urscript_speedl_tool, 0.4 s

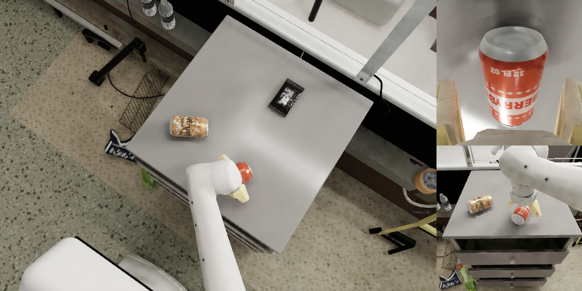R 44 1168 206, 20 97 14, -47 -3 88, 125. Camera 1202, 0 97 26, 100 0 0

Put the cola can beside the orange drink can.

speedl(in_tool([0.006, 0.005, 0.018, 0.00, 0.01, 0.02]), a=5)
rq_move(63)
